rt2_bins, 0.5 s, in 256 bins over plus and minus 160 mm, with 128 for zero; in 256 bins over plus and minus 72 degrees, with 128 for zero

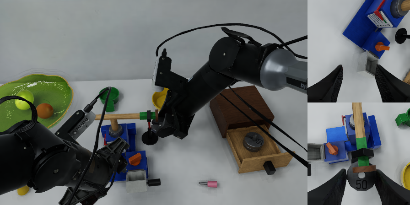R 369 8 97, 8 54 -84, 99 -13 2, 44. L 245 112 92, 34 -22 -91, 61 -69 39, 49. Camera 8 25 540, 69 0 -72, -3 -100 -3

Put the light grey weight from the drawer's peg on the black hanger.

0 130 138 128 128 128 128 155 128 128 128 128 128 128 127
